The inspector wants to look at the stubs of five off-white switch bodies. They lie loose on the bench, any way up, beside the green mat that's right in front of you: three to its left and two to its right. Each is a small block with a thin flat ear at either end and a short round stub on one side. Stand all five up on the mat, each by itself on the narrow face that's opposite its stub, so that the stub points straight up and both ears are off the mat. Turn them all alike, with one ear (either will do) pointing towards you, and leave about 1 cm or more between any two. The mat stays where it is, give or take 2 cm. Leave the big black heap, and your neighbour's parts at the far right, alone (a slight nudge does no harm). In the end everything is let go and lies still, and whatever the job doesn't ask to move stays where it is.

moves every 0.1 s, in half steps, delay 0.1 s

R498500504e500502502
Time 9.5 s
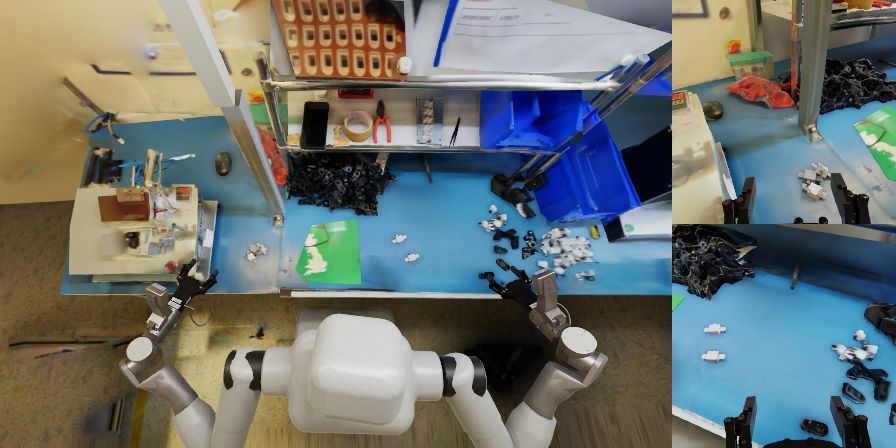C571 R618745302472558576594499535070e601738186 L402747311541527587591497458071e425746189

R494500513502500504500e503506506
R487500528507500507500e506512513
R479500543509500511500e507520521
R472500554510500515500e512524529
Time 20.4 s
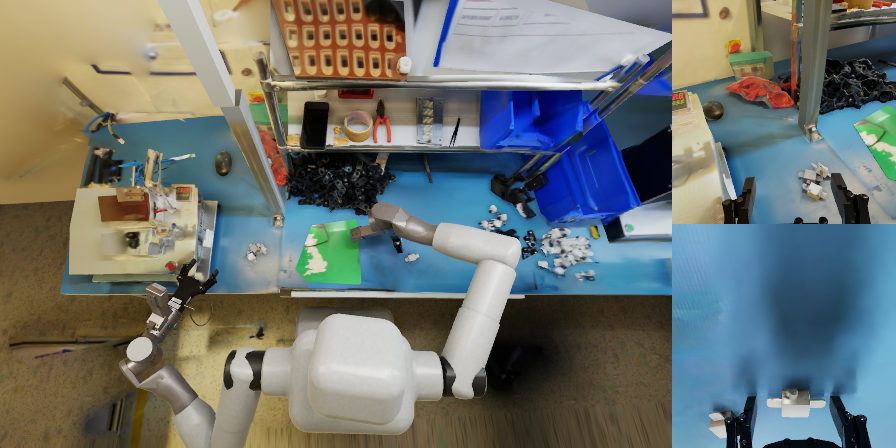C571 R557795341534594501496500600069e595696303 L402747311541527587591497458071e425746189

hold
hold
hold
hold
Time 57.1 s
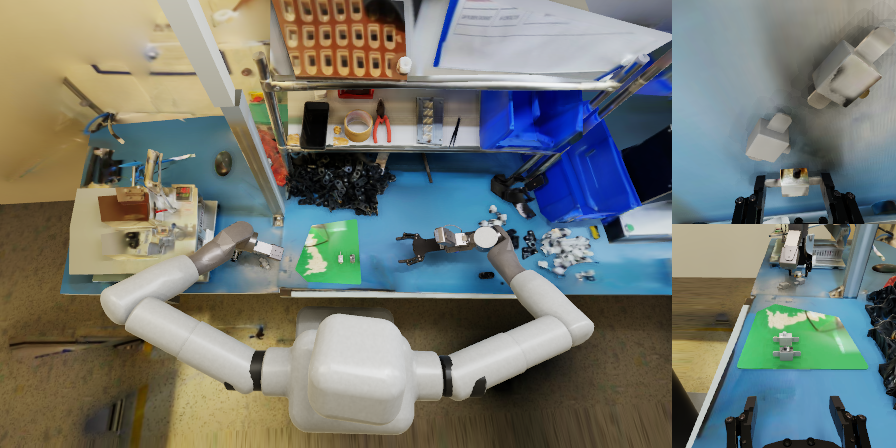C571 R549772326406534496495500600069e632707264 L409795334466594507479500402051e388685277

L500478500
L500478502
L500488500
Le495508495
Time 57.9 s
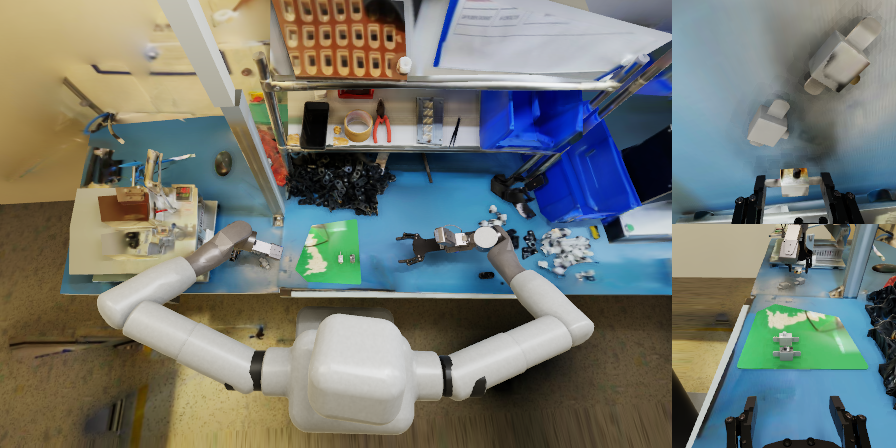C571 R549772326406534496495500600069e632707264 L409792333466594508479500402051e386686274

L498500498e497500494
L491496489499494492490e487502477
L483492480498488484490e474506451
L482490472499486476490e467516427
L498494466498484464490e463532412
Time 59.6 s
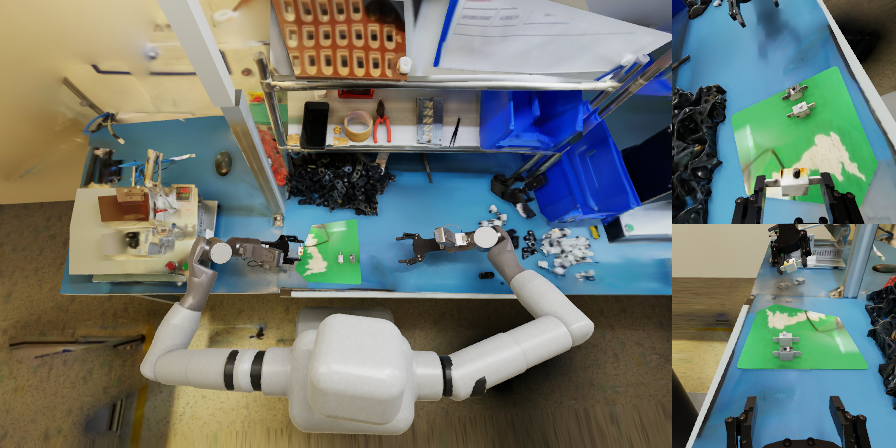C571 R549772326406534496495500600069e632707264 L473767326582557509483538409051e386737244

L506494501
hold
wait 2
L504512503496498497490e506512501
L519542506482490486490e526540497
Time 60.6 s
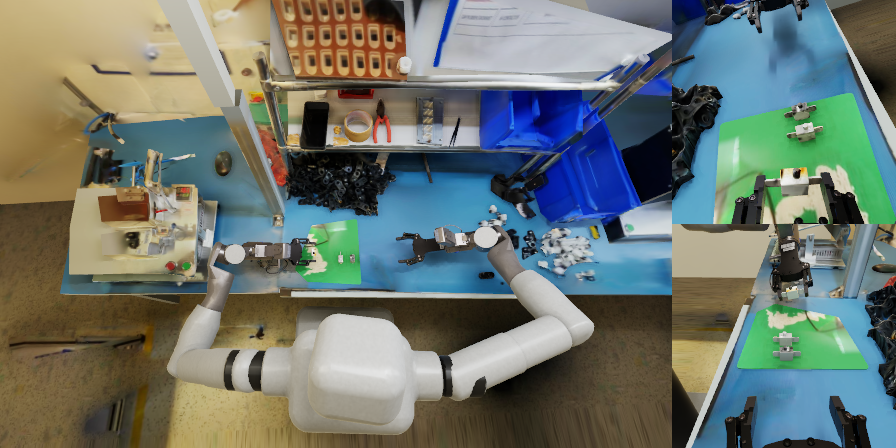C571 R549772326406534496495500600069e632707264 L486786326591541507502512401051e399754243

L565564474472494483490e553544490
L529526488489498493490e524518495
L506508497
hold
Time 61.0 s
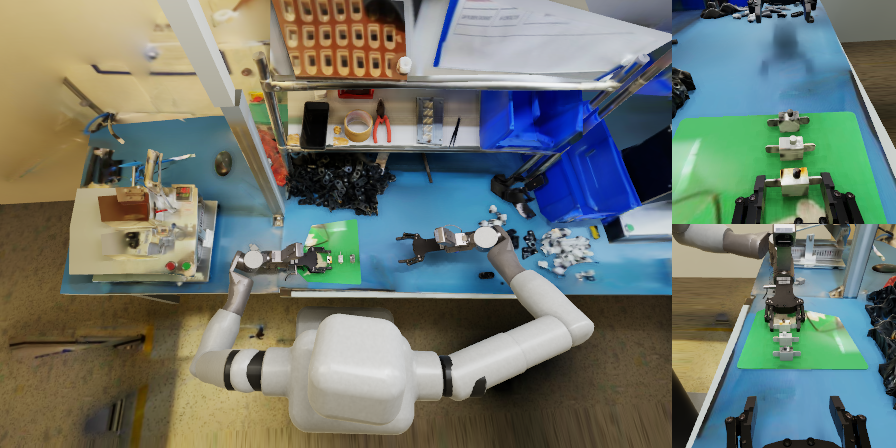C571 R549772326406534496495500600069e632707264 L494794323594535505505500400051e407761242

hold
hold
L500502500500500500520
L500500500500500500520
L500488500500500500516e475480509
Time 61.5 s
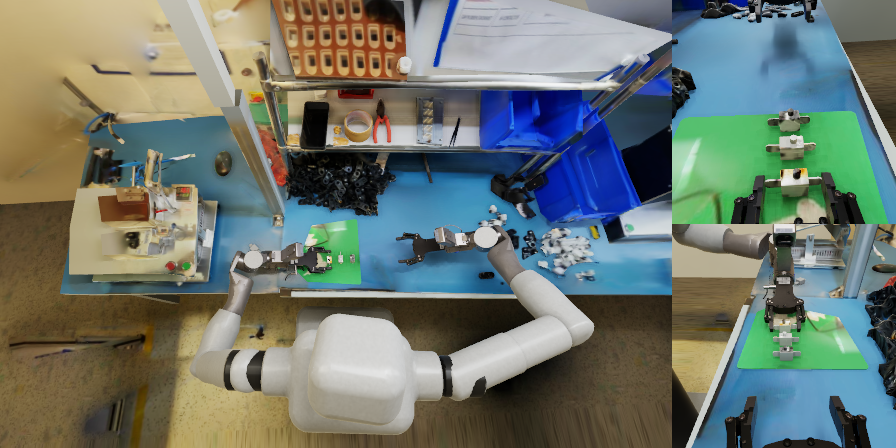C571 R549772326406534496495500600069e632707264 L494794323594534505505500400066e406760242

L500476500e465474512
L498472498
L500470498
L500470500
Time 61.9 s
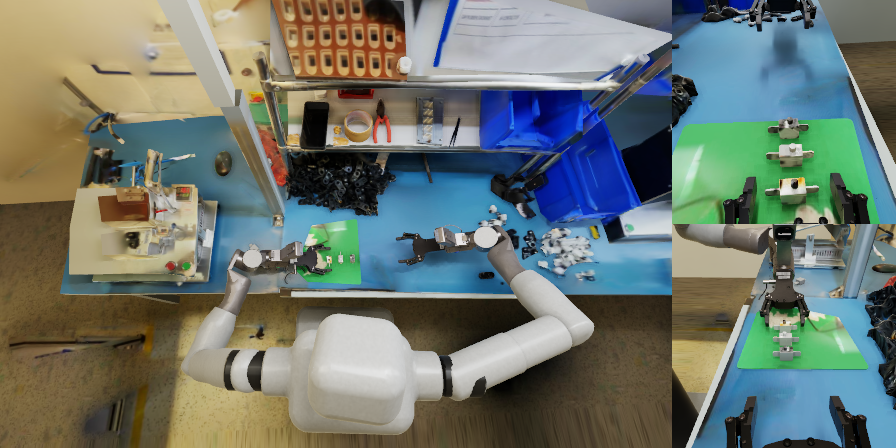C571 R549772326406534496495500600069e632707264 L494789323594534504505500400069e402757243

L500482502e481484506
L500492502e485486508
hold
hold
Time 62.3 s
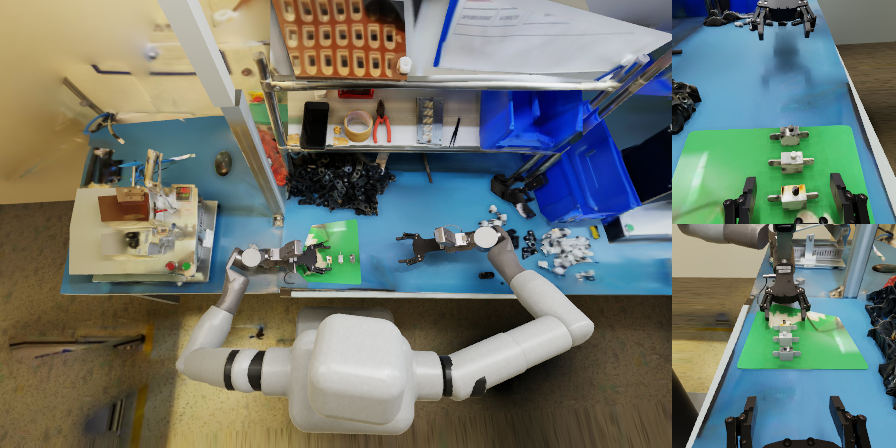C571 R549772326406534496495500600069e632707264 L494787323594535505505500400069e400755244

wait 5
L491502505498496502500e497498494
L468506518495486507500e494494485
L433510532490474513500e488490469
L398514543487462522500e485484458
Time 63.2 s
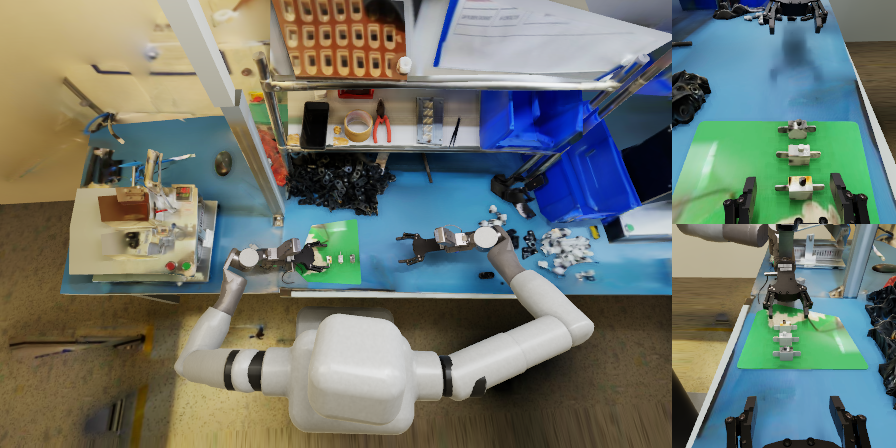C571 R549772326406534496495500600069e632707264 L488787327591539512515496401069e399754241

L369516546483454528500e482478450
L348512539484450532500e479472446
L336508528484450534500e479468446
L335500516484450534500e480464450
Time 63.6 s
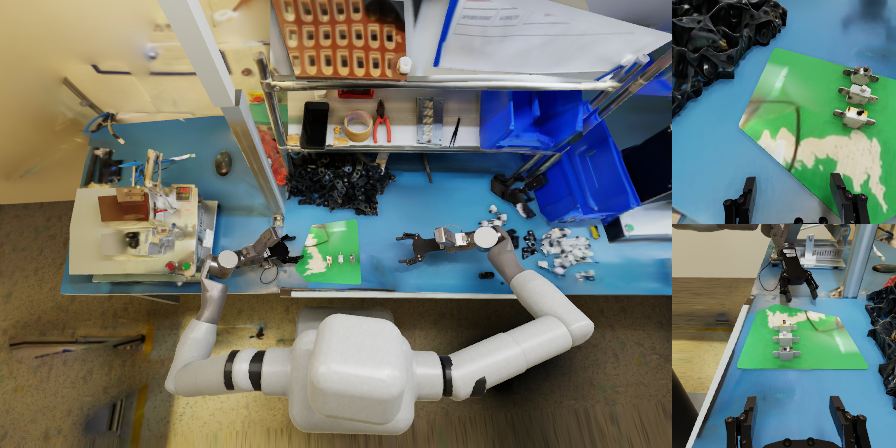C571 R549772326406534496495500600069e632707264 L458790335571561535550491414069e395749232

L341492505488454534500e481464456
L363488497489462529500e484466464
L396488492491472523500e489474475
L437490494496484515500e494484485
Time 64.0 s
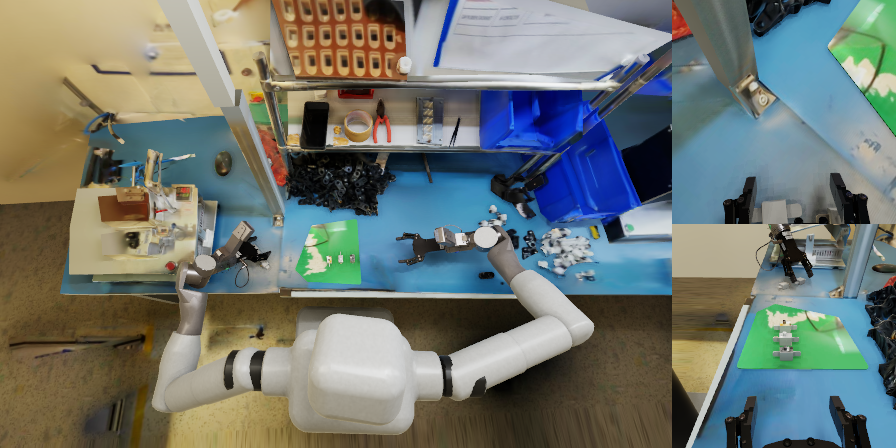C571 R549772326406534496495500600069e632707264 L429788336544577546574498433069e392743224

L475494497499494506500e497492490
L494500497
hold
hold
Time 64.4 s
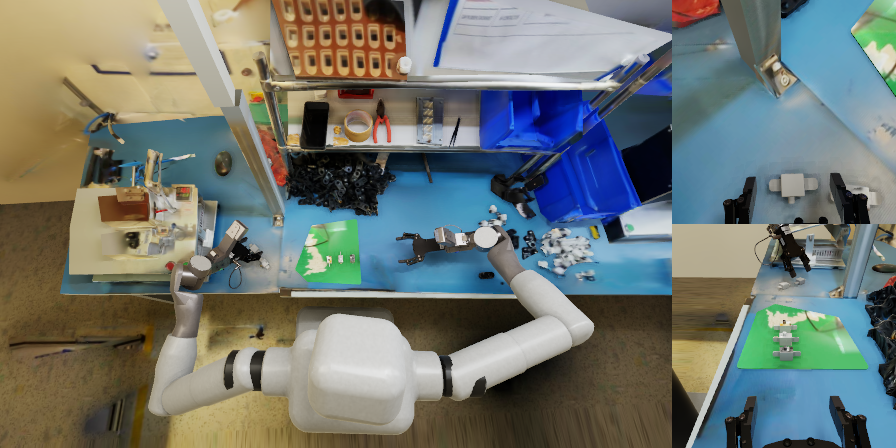C571 R549772326406534496495500600069e632707264 L427788335542578546575499434069e391742223

hold
L498506500502500500493
L500510500502500500493
L500512498500500500495
L502512498
L500512498
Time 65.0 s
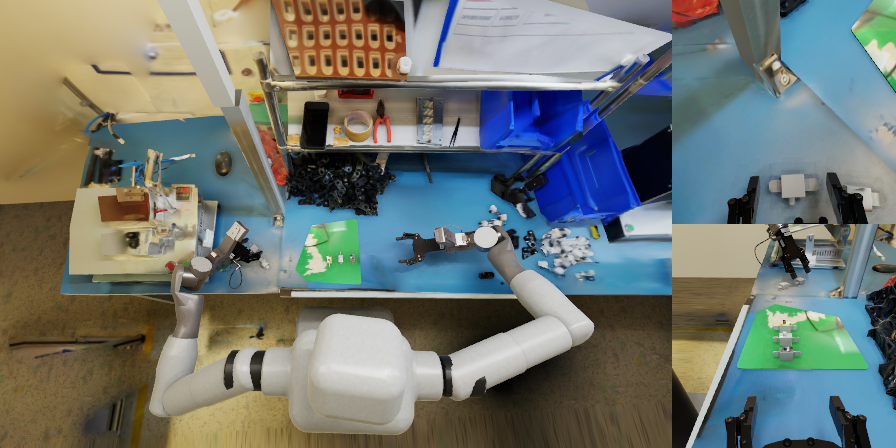C571 R549772326406534496495500600069e632707264 L427789335542578547575500433063e392742223

L500512498
L500510498502500500500
L500510498
L500512498
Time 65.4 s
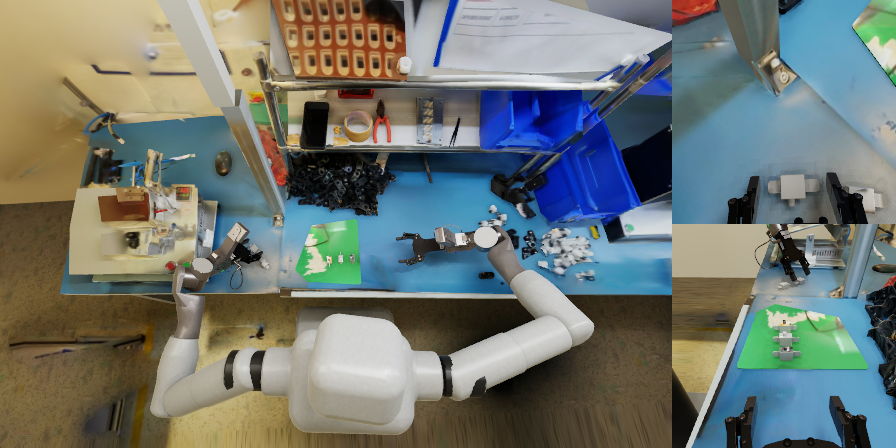C571 R549772326406534496495500600069e632707264 L427791335542577548575500433063e392742222

L500510498
L500510498
L500510500
L500510500
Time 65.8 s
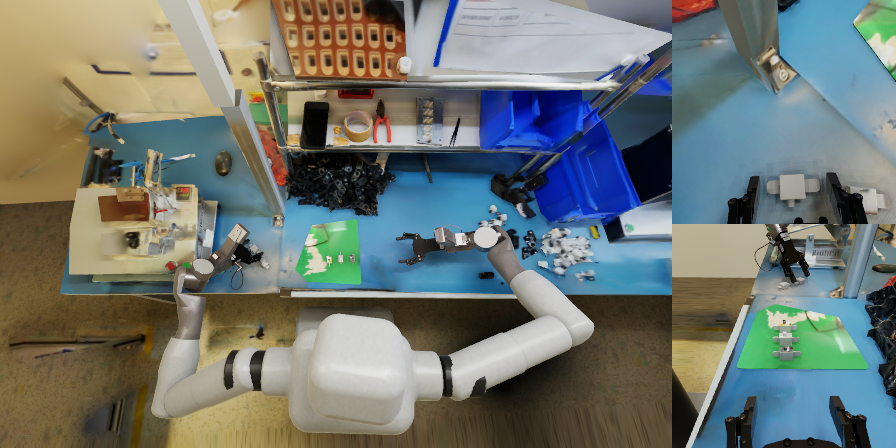C571 R549772326406534496495500600069e632707264 L427793335542577547575500433063e393743222

L500508500
L500510500
L500508500
L500504500
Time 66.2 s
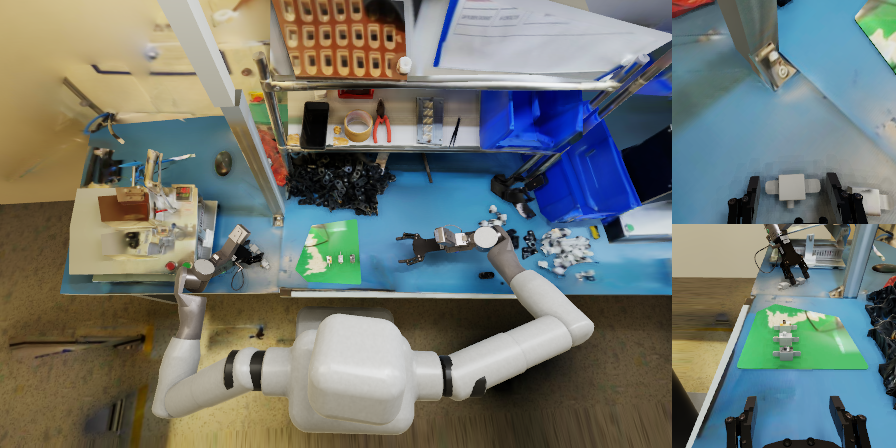C571 R549772326406534496495500600069e632707264 L427794335542577547575500433063e393743222

hold
hold
hold
L500500500500500500460
L500500500500500500460
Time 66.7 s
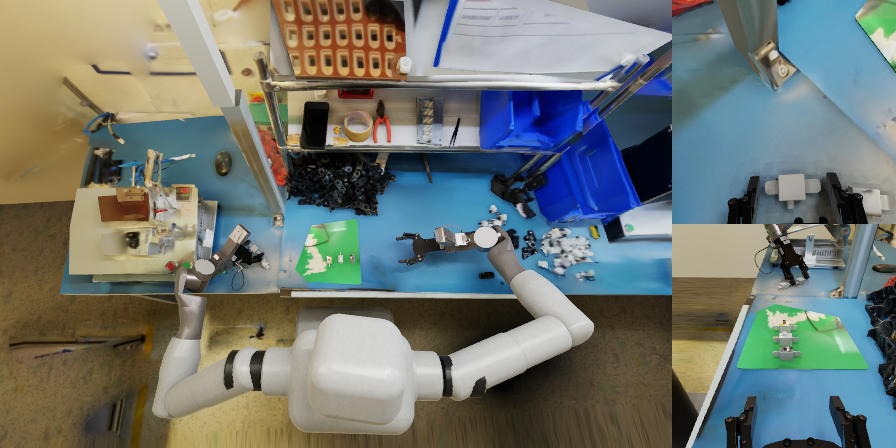C571 R549772326406534496495500600069e632707264 L427794335542577547575500433051e393743222

L500500500500500500460
L500500500500500500460
L500500500500500500460
L500488500
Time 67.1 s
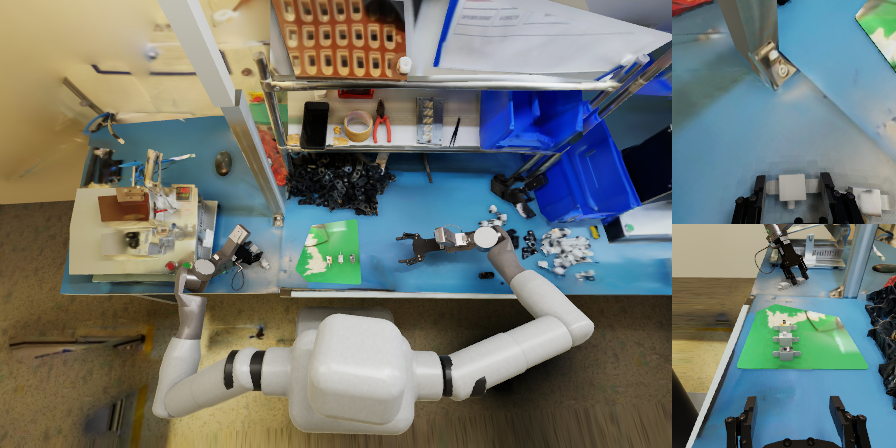C571 R549772326406534496495500600069e632707264 L427794335542577547575500433051e393743222

L500476500
L500476500
L500490500
hold
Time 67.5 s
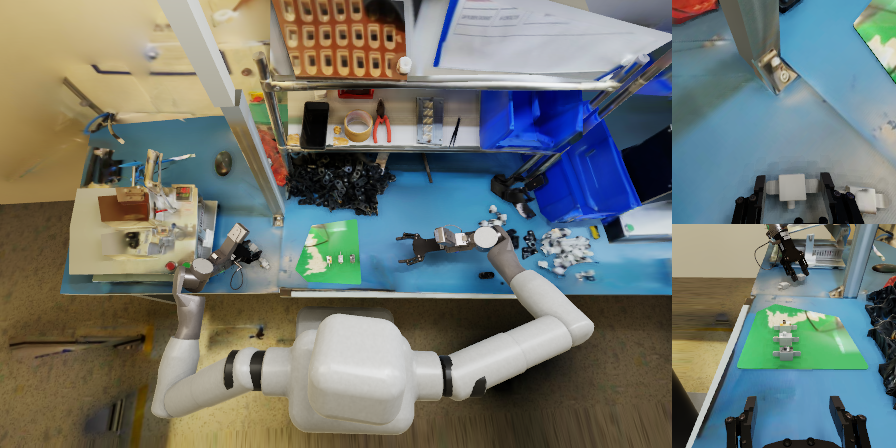C571 R549772326406534496495500600069e632707264 L427791335542577548575501434051e392743222

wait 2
L518500498500506498490e499500506
L560500497500518496490e500510520
L612496494501532492490e505522538
L652488490503544490490e508530553
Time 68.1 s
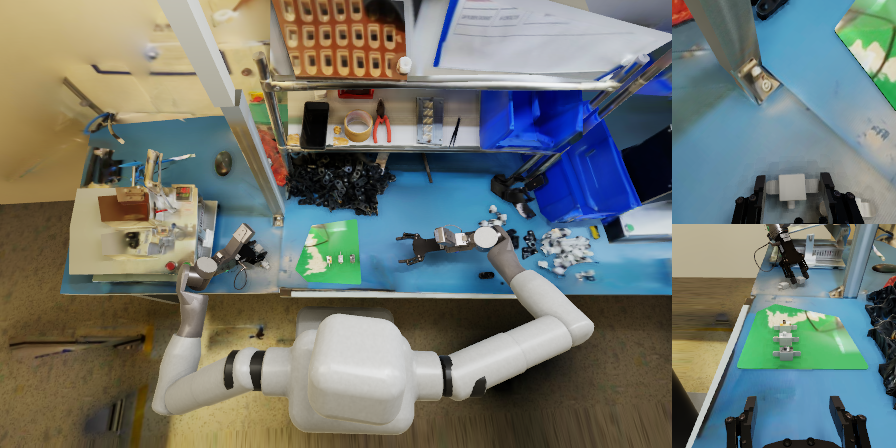C571 R549772326406534496495500600069e632707264 L439791334549576542566498425051e393745226

L669484480503550492490e512532565
L663478468505554493490e512528569
L644476460505552495490e512520565
L609480465504540498490e509514555
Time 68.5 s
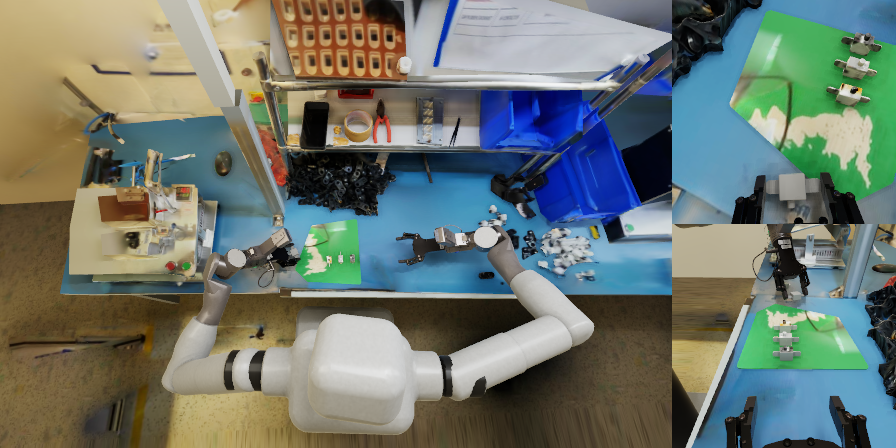C571 R549772326406534496495500600069e632707264 L470788328565573522535497406051e395750237

L566486476504526498490e506508535
L527494491502512500490e502502516
L506498499
hold
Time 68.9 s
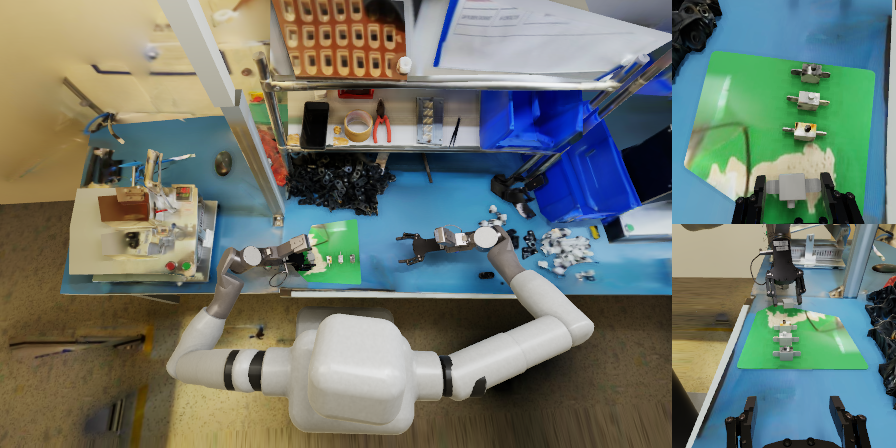C571 R549772326406534496495500600069e632707264 L479787324567572515523498403051e396751243

hold
hold
L508508499500506502490e501500510
L527524493501520506490e500498536
L537536487501532510490e501494556
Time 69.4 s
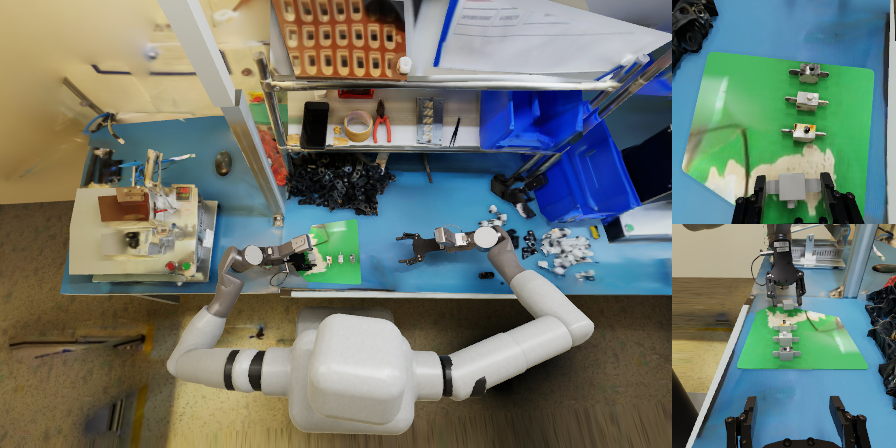C571 R549772326406534496495500600069e632707264 L481789324567574511517499402051e396751246

L525532489501528510490e500492550
L510514497501512506490e499494524
hold
hold
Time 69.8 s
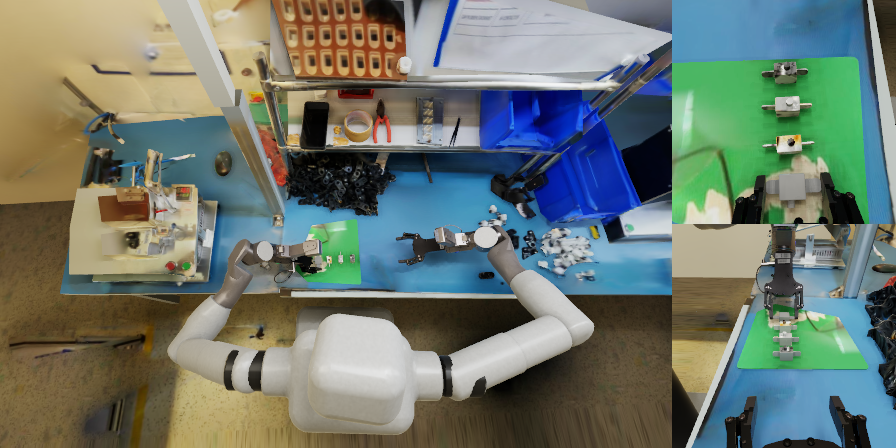C571 R549772326406534496495500600069e632707264 L485793322564577503505500400051e396750252

hold
hold
L500500500500500500520
L500500500500500500520
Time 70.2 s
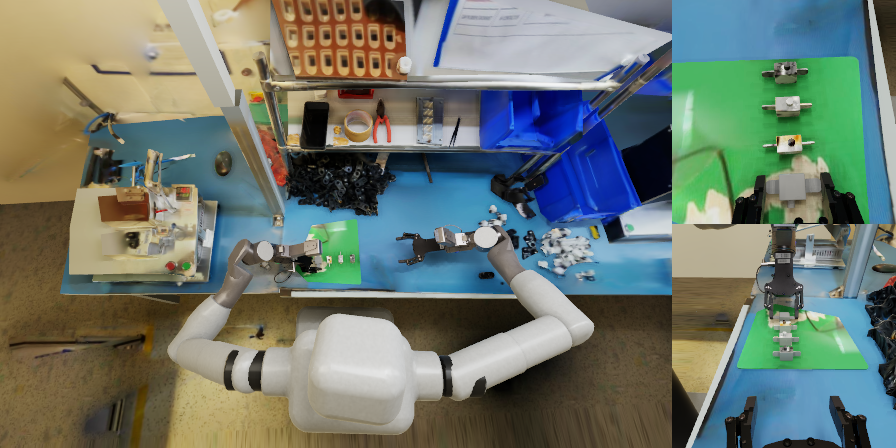C571 R549772326406534496495500600069e632707264 L484793322564577503505500400053e396750252

L500500500500500500516
hold
hold
hold
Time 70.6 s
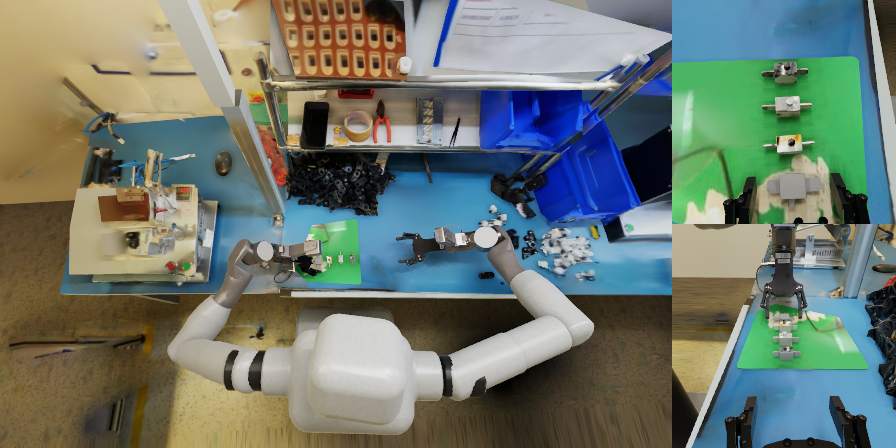C571 R549772326406534496495500600069e632707264 L484793322564577503505500400069e395750251

hold
L500502500500500486500
L500504500501500474500
L494510501500498470500e488492467
L496510498500498470500e487488473
L490516499499498472500
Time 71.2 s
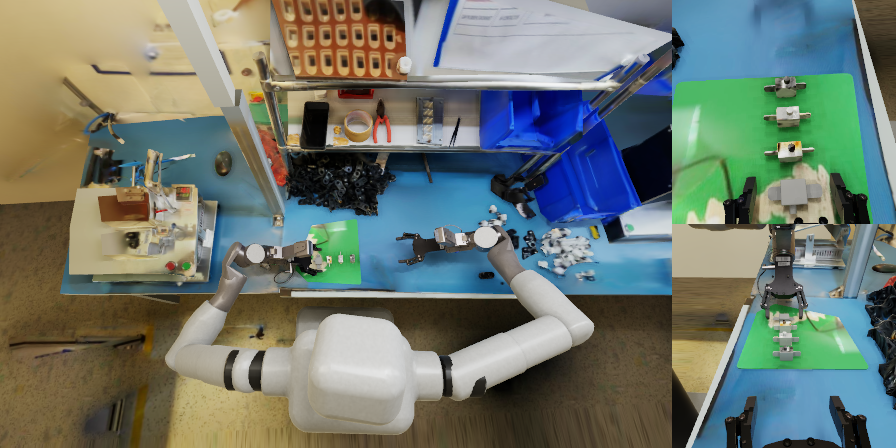C571 R549772326406534496495500600069e632707264 L485793322579561504504501400069e395750247

L494512499498498470500
L496510500498498482500
L498506500e496496498
Le494492503
